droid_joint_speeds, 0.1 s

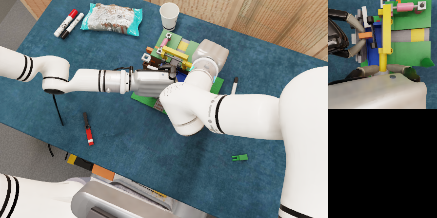R joints 99 -85 16 -91 36 70 -44, 454 -9 188, -9 32 -94, 99 -6 -11, 13, tips -4 79 123, -2 117 130, -9 86 77, -27 86 72, -46 90 69. L joints -50 -83 -9 -83 116 50 69, 416 60 172, 84 -6 -53, -5 -100 3, 10, tips -2 80 131, 0 115 139, 10 86 85, 28 87 81, 46 93 78. Camera 132 -46 767, 28 11 -95, 39 -92 0

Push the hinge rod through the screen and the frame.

[0.00, 0.00, 0.00, 0.00, 0.00, 0.00, 0.00, 1.00, 0.000, 0.000, 0.000, 0.000, 0.000, 0.000, 0.000, 0.000, 0.000, 0.000, 0.000, 0.000, 0.000, 0.000, 0.000, -0.01, 0.44, -0.13, -0.64, -0.17, -0.24, 0.16, 1.00, 0.000, 0.000, 0.000, 0.000, 0.000, 0.000, 0.000, 0.000, 0.000, 0.000, 0.000, 0.000, 0.000, 0.000, 0.000]
